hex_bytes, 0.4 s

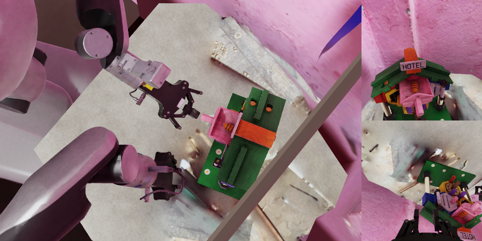R -13 1080 79, 38 92 -1, 4 -1 100, 25. L 27 1149 220, 77 44 -45, -52 3 -85, 0. Camera 1343, 0 98 18, 100 0 0

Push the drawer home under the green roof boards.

8008008008008008009F181E7E986C7E6843806FE7
